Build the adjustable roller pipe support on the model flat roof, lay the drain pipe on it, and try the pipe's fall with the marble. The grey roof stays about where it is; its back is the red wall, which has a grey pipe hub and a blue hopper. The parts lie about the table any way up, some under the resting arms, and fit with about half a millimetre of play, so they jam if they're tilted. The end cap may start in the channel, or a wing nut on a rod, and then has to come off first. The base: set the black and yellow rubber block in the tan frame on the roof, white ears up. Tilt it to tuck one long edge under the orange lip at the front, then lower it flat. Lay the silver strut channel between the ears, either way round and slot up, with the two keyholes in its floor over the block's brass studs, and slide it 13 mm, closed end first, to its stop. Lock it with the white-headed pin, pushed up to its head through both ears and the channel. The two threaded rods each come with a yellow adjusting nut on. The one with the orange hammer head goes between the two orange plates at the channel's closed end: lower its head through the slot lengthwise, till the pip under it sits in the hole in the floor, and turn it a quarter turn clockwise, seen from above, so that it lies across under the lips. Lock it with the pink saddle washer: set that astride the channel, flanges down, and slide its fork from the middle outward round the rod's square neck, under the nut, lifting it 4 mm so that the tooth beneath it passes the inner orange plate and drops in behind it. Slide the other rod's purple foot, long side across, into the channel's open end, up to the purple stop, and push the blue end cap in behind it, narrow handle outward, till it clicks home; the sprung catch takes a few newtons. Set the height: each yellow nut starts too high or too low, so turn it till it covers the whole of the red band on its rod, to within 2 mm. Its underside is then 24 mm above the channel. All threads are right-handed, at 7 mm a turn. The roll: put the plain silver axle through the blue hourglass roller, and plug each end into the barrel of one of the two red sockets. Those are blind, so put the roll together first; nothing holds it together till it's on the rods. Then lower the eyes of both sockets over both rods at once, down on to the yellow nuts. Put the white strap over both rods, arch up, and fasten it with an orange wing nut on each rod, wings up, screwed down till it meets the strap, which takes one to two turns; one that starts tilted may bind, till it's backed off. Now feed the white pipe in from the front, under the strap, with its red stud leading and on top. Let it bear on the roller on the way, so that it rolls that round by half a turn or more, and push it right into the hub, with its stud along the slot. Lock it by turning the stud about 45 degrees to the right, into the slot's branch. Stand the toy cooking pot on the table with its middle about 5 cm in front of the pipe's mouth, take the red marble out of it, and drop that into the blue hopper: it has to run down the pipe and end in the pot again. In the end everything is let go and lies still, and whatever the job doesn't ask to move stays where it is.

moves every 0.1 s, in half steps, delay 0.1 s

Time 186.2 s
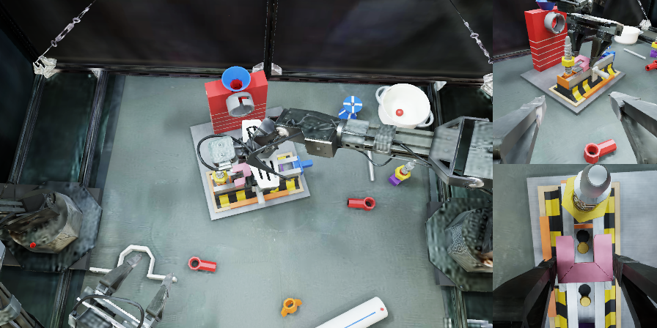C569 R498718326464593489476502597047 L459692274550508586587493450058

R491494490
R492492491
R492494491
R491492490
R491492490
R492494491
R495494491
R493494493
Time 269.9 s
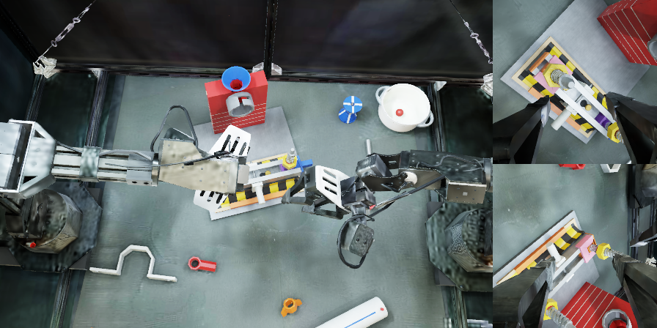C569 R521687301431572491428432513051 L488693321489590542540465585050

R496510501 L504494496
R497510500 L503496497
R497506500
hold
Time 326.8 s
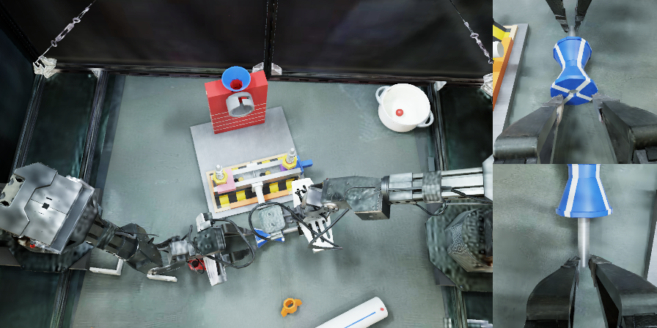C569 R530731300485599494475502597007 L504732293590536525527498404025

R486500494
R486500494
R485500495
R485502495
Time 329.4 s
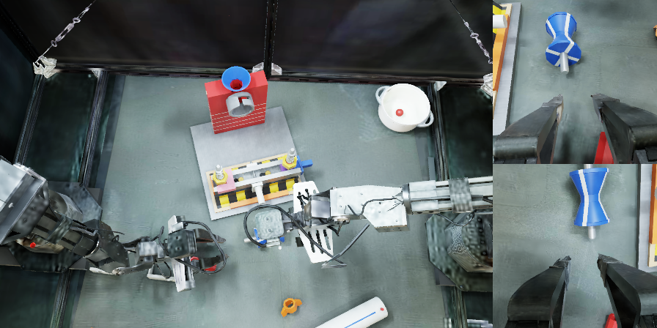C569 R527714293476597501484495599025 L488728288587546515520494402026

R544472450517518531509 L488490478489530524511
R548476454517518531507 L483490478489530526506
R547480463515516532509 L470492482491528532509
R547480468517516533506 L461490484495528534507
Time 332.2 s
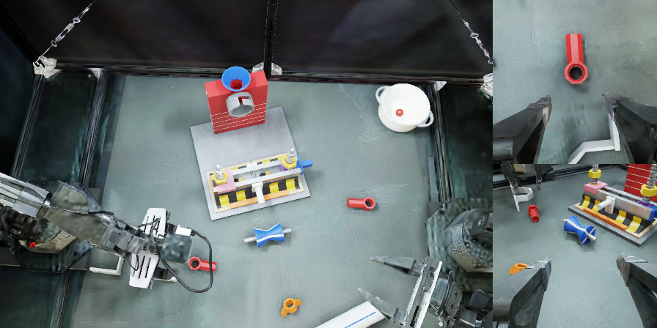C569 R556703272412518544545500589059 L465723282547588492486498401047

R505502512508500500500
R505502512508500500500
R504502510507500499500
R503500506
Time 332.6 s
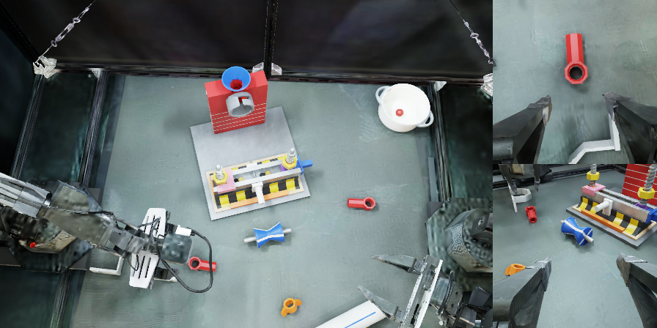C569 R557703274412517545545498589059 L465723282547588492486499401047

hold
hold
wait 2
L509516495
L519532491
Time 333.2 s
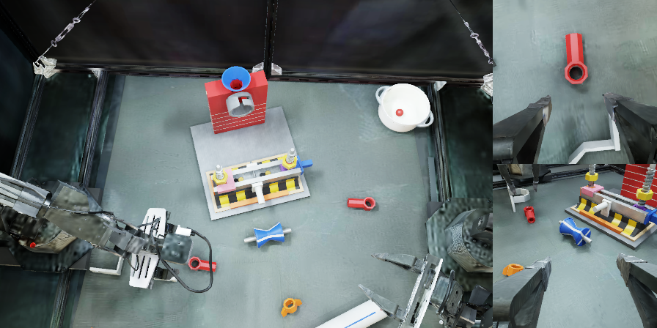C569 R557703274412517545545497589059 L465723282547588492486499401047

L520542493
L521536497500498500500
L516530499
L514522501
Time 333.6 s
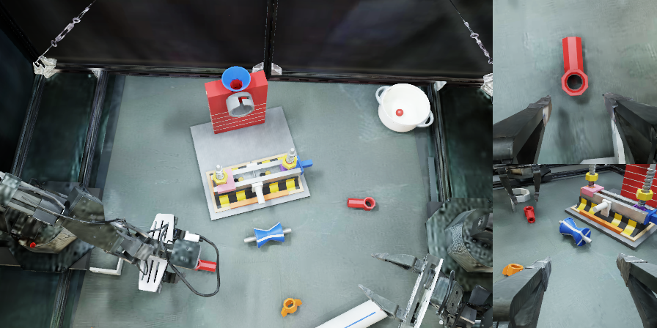C569 R557703274412517545545497589059 L468730281546588492486499401047

L513518499
L511516501
L511514501
L507508502
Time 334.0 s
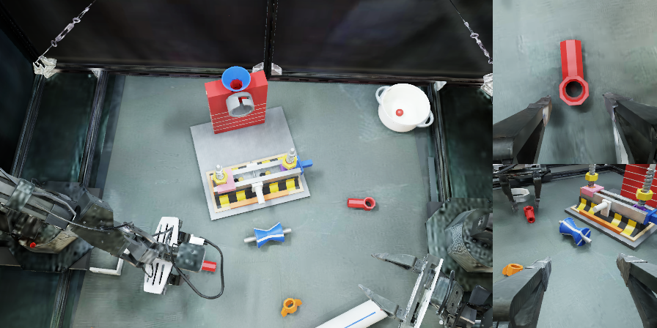C569 R557703274412517545545497589059 L469734280546588492485499401047

L510506502
L514506501500498497500
L511504503
L508500503
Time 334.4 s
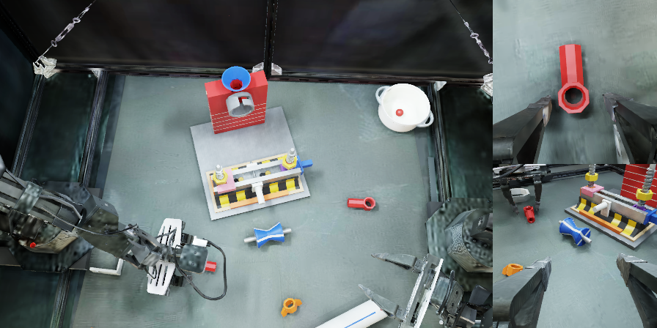C569 R557703274412517545545497589059 L471735280546588492485499401047

L504498502
hold
hold
L503498503
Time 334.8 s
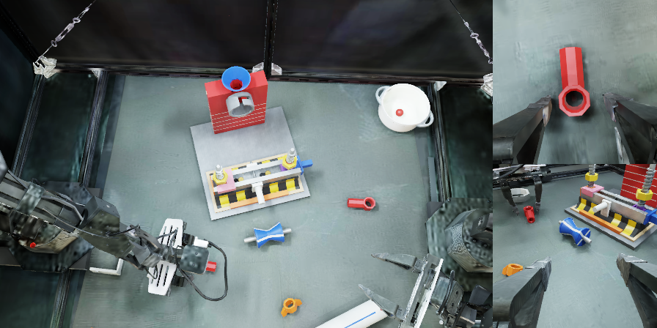C569 R557703274412517545545497589059 L471735280547588493485500401047

hold
hold
hold
hold
hold
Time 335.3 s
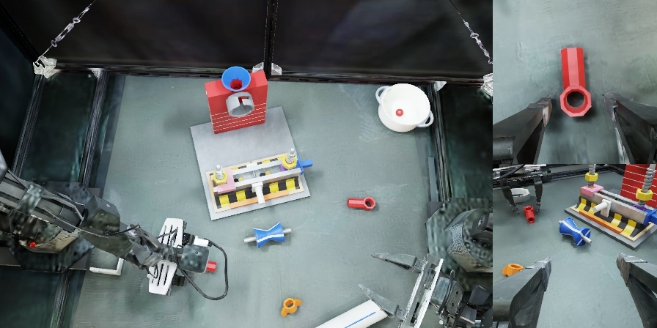C569 R557703274412517545545497589059 L471735280547588493485500401047

hold
L500498500500500500460
L500498500500500500460
L500498500500500500467
L500498500501502499474
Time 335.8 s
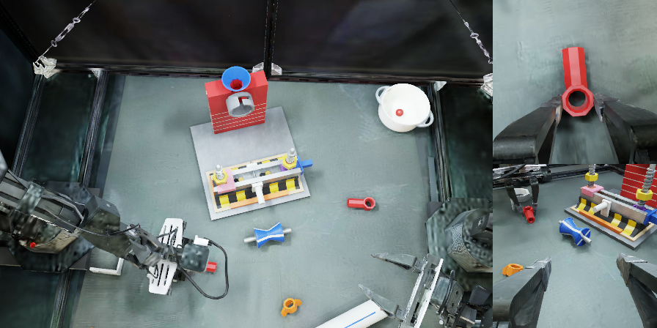C569 R557703274412517545545497589059 L471735280547588493486499401027

L500498500501502499474
L500498500500500500474
hold
hold
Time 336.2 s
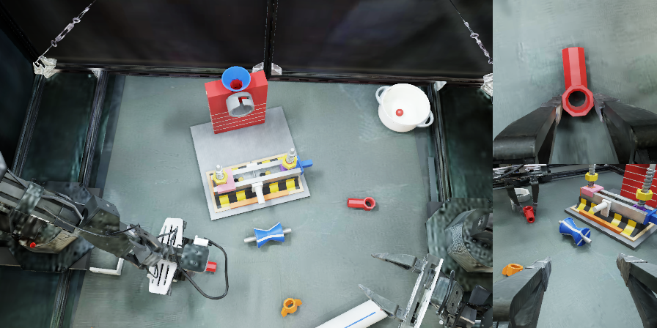C569 R557703274412517545545497589059 L471735280547588493486499401027

hold
hold
R495498507490510504500 L493472501501496501490
R491494514478520506500 L486442505503490503490
R491494511480516505500 L489452502500492503490
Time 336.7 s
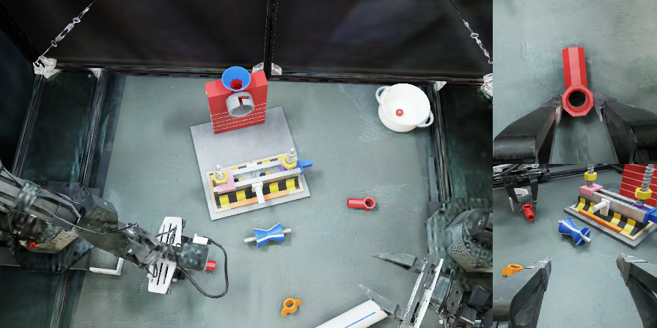C569 R557703275414518548549501587059 L471730281547588495489501401027

R496500517483518502500 L487448501499484501490
R503506521483520502500 L486440505500476503490
R503508521486520502500 L488436505500478500490
R503506521481522503500 L488432508500476500490
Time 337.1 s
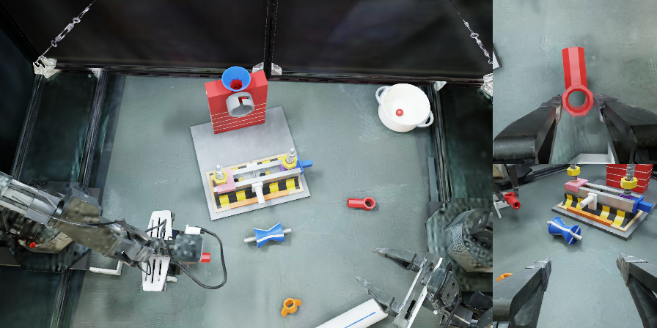C569 R557704278419521555557508581059 L468720282546589501501500400027

R500504524479526503500 L487428512500472500490
R500504521479524503500 L488438511500474500490
R499502523476528506500 L494444508500478497490
R500504524473532506500 L498446510500476497490
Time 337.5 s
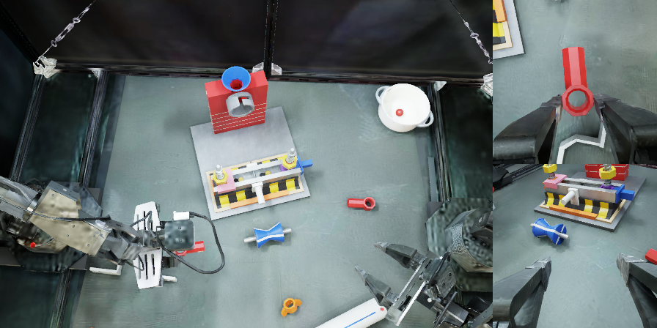C569 R558706282427527563568517571059 L466709285546588508518499402027

R501504528469536507500 L501464504500484497490
R501506528469536507500 L503484500
R502506526469536507500
R502506526469536507500 L503500497
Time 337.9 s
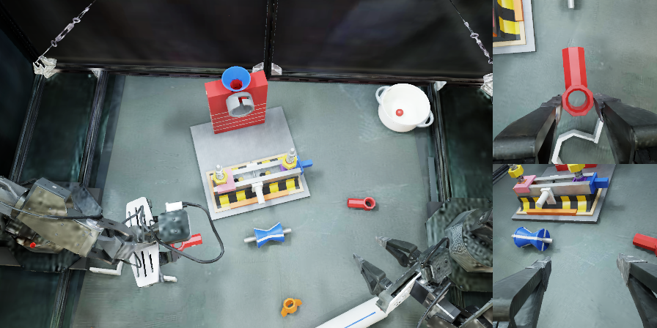C569 R559707286439535571579528554059 L466704286547588511526498403027

R502504526467538508496 L503500497
R502504526467538508500 L503500497
R502506526468536510500
R503506524470536508500
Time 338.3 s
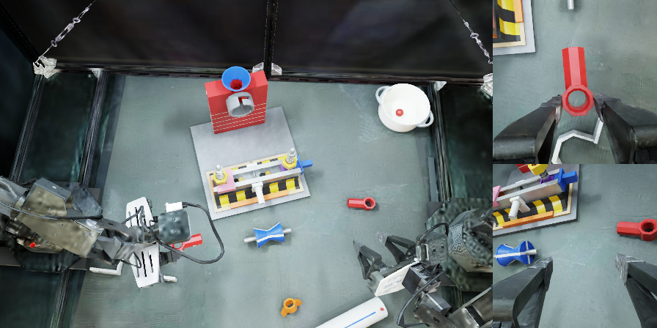C569 R561709292456548576588539526056 L466704285547587511525498403027

R503506524470536508500 L500504500
R502506523470538508500
R502506523468538510500
R502506520470536511500
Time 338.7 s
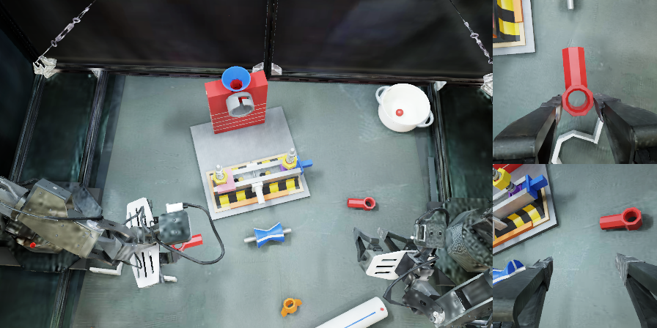C569 R562711296472560575590544499056 L466704285547588511525499403027

R502506520470538511500
R502506520471538510500
R499506520471538510495
R499504520471536513495
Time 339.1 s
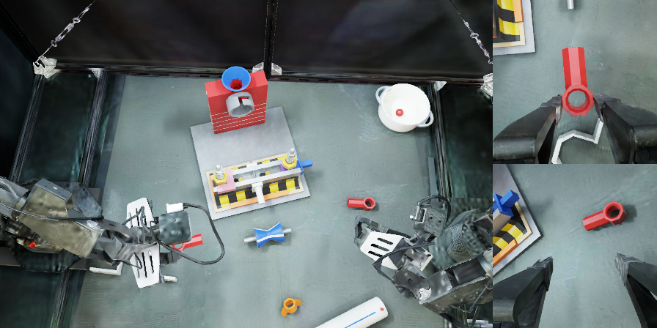C569 R564713300486571569585545472054 L466704285547588511525499403027

R501506518471536513500
R499504517471538513500
R499506517473538511500
R499504517473538511500
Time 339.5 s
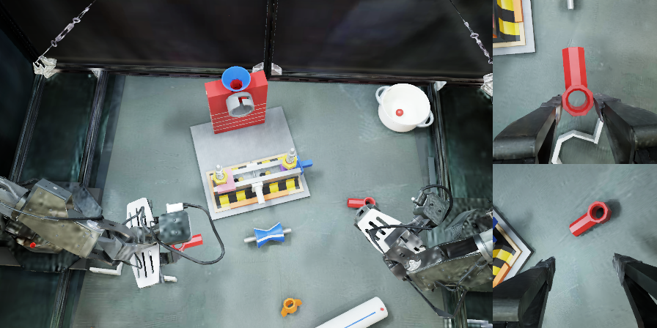C569 R566716303496581559573542447051 L466704285547588511525499403027

R499504517472538514500
R496504517472536514500
R498504518474536513500
R498504518474536513500
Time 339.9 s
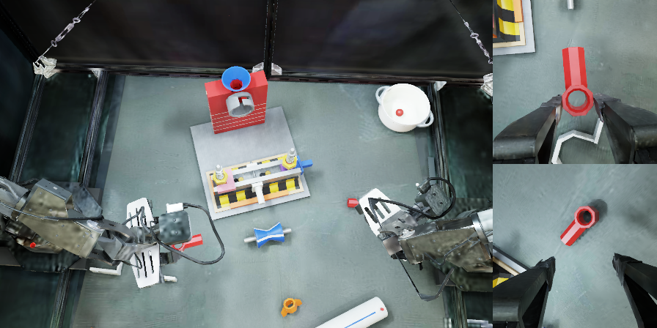C569 R568718306504589545556535425051 L466704285547588511525499403027

R498504518474536513500
R496504517475538514500
R496506517475538514500
R496506517475538514500
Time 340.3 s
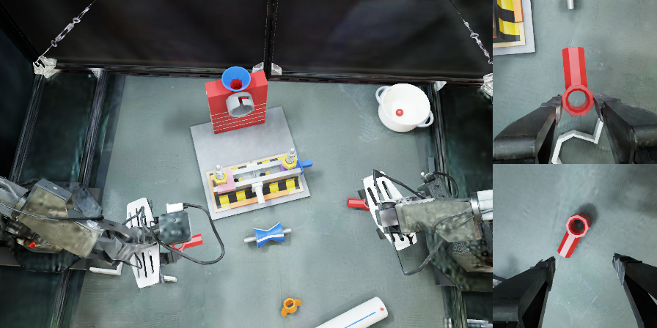C569 R569720308508595529536525410051 L466704285547588511525499403027

R499506520477536513500
R498502518480534513500
R496502517484528512500
R496502514485524511500
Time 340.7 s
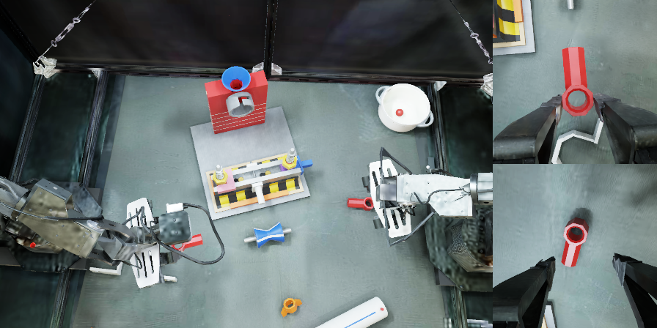C569 R570722311507599515515514402051 L466704285547588511525499403027

R498504513485524511500
R499504511485526508500
R501506510485526508500
R501508507485524508500
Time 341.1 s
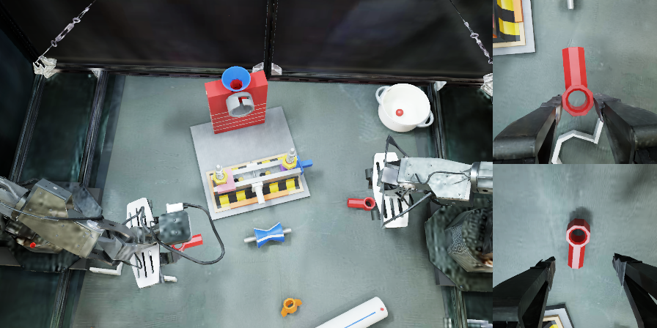C569 R570722313505600505501505400051 L466704285547588511525499403027

R500504506491516505500
R498502504496508504500
hold
R500502503
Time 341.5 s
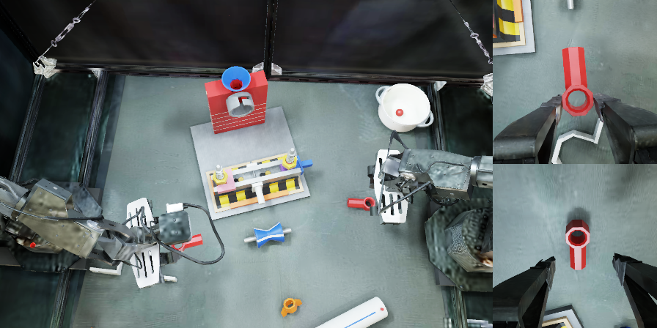C569 R570723313503600501495501400051 L466704285547588511525499403027

R498500504
R500500506
hold
hold
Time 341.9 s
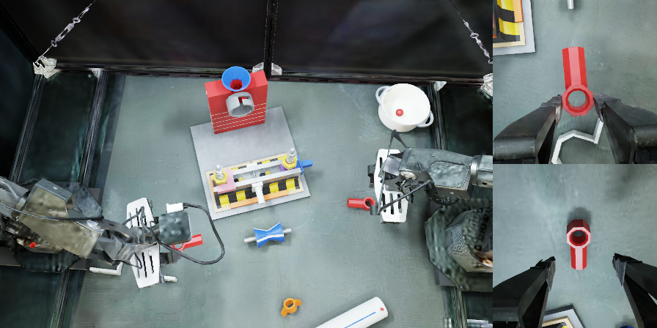C569 R570723313502600501494501400051 L466704285547588511525499403027

hold
hold
R501520501
R503536503499502499500
R503532503
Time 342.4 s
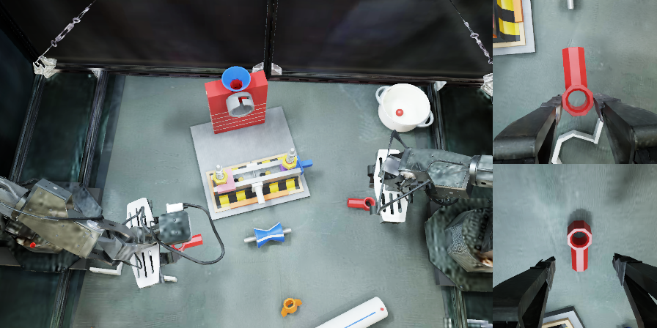C569 R570726314502600501494501400051 L466704285547588511525499403027

R501530501
R504532499
R504532499500500497500
R503520500
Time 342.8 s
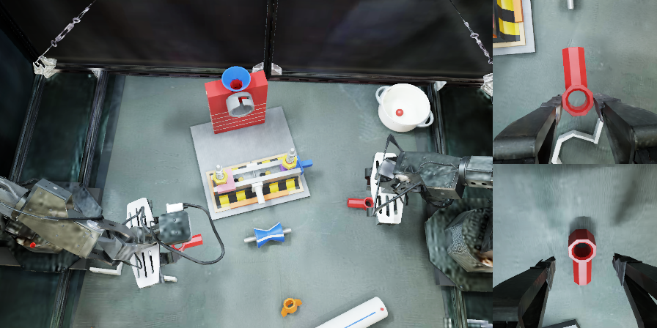C569 R570731314503600501493501400051 L466704285547588511525499403027

R504516499
R503516500
R503516500
R504518499
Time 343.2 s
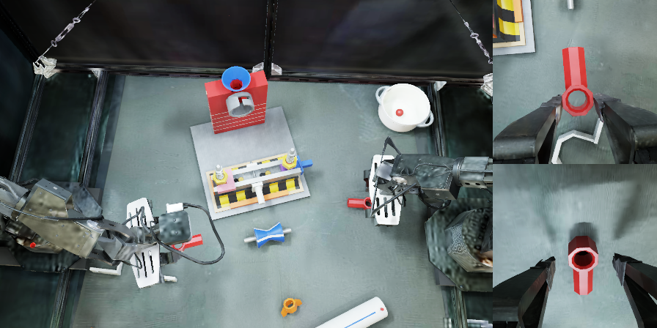C569 R571733314503600501493501400051 L466704285547588511525499403027

R504514499
R500514500
R497512503
R496508501
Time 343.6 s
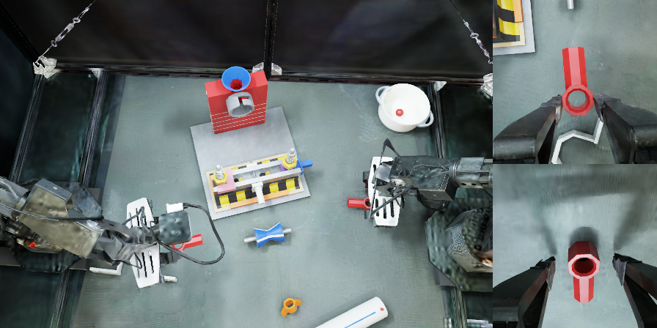C569 R571736314503600501493501400051 L466704285547588511525499403027

R500504500
hold
hold
hold
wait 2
